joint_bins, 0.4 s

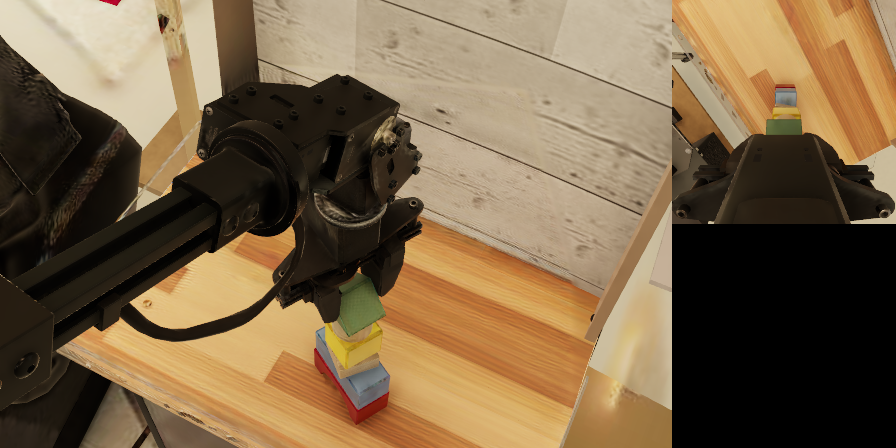R joints -10 -8 31 1 67 -69, 244 -44 154, 1 1 -100, 85 -53 0, 28. Camera -12 -155 636, 51 24 -83, 43 -90 0

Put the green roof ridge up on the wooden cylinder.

127 128 128 128 128 127 88
